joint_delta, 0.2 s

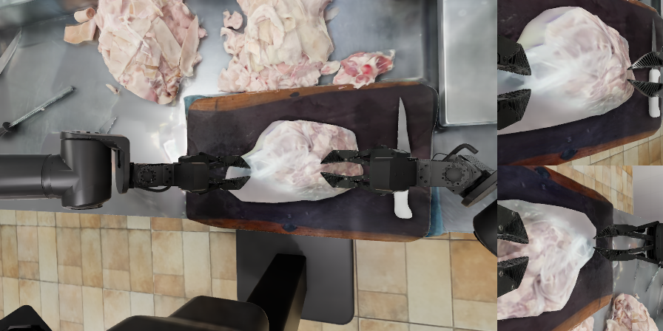R joints -45 -86 84 -111 -38 -17 41, 285 -199 110, 3 82 -57, 100 -3 0, 18. L joints 72 139 45 -130 72 21 -1, 276 -8 100, -2 -59 -81, -100 3 0, 19. Camera 300 -219 750, -1 30 -95, -2 -95 -30

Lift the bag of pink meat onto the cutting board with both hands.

R499497500497499501500532 L497499501498501501499531
